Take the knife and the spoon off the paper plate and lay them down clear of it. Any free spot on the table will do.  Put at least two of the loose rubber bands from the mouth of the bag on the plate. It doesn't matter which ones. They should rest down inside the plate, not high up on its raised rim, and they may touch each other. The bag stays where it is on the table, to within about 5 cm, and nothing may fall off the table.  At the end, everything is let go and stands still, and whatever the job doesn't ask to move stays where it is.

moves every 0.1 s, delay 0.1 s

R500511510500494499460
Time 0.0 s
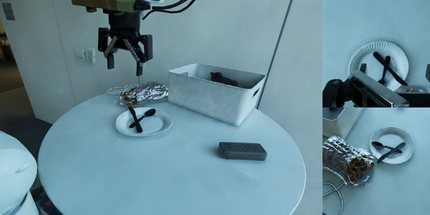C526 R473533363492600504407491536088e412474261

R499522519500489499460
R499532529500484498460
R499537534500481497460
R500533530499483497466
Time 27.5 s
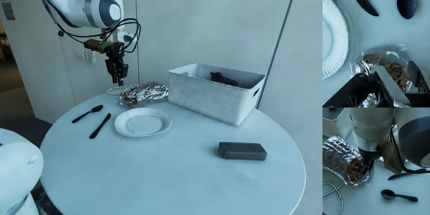C526 R452561428499600504427497568040e428467311

R526500517496500499500
R525501515496500499500
R524502513496500499500
R521502511496499499500
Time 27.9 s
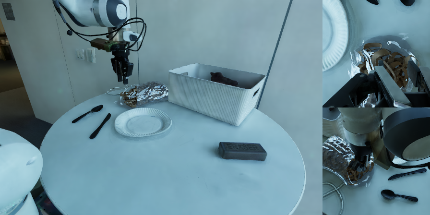C526 R456561432499600503428497570040e430468316

R520502510496499499500
R519502509496499499500
R519502508496499498500
R519502507496499498500
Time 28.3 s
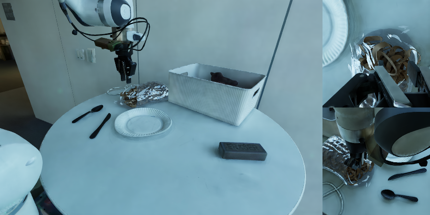C526 R458561435498600503429496571040e431469318

R516502505496499498500
R514503504496498499500
R512503502496498499500
R512503502496498499500
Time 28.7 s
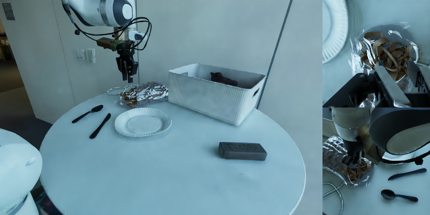C526 R460560436499600503430497571040e431469319

R511503501496498499500
R511503501496498499500
R510503502497498499500
R507502502
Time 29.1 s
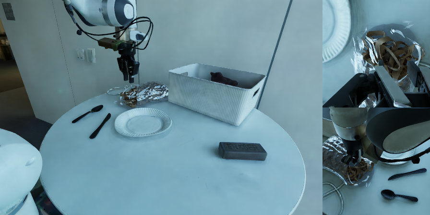C526 R462561436499600501429499570040e432470321

R503501502
hold
hold
R498499499
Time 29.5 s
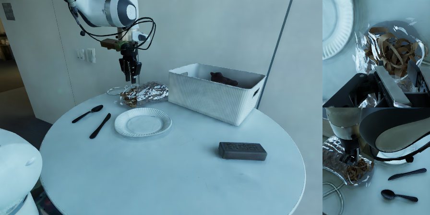C526 R463561437499600500428500570040e433470323

R498499498
R498499498
R498499498
R498499498
R499499498
R499499498
R499499498
R499499498
R500500498
R500500498
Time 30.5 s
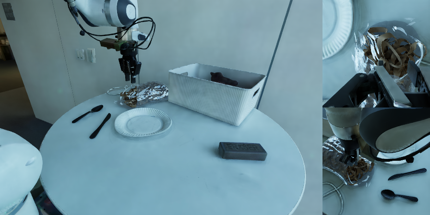C526 R463561437500600500428500569040e433470322

R500501498
R500501498
R500501498
R500511500500499500500
R500518502500497500500
R500519503500497500500
R501521506
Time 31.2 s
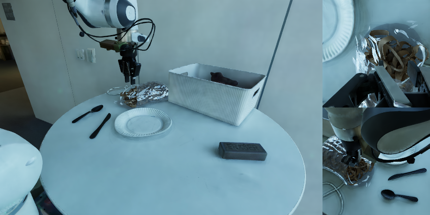C526 R462564435499600498427501569040e433470322

R502521508
R502518510
R502517510
R502515510
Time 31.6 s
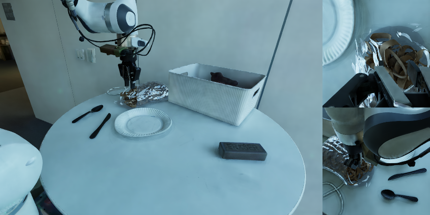C526 R462568434499600498427501568040e433470323

R502515510
R503512510
R503512510
R503513510
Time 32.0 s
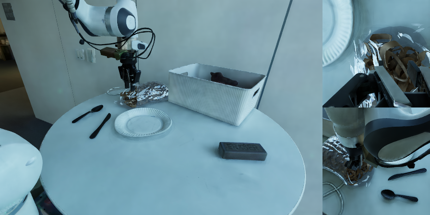C526 R462570435499600498427501568040e433471324

R503514510
R503512510
R503509510
R503507510
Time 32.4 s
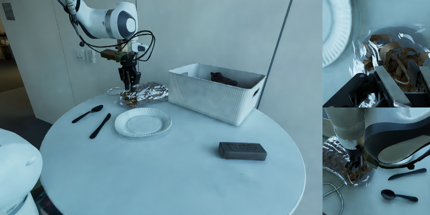C526 R462572435499600498427501568040e433471324

R503505510
R502505508
R502504506
R501501504
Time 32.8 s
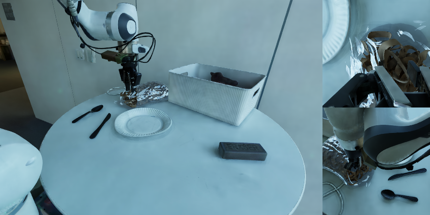C526 R462574436499600500426500567040e434471325

R501499503
R500498502
R500498502
R500498501
